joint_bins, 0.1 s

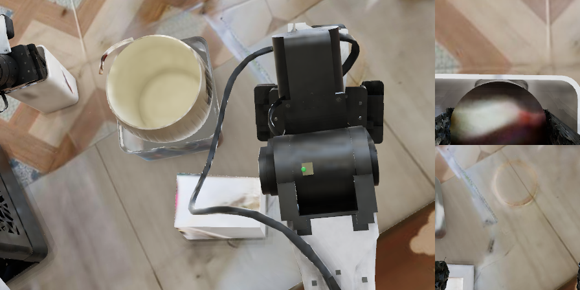R joints 7 88 99 -67 4 5, 374 -193 297, 56 -1 -83, 0 -100 1, 93. L joints 14 126 111 -48 -1 -5, 522 358 116, 43 12 -89, 30 -95 2, 66. Camera 146 -198 861, 28 21 -93, 6 -98 -20

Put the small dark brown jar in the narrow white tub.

128 128 128 128 128 128 255 128 128 128 128 128 128 68
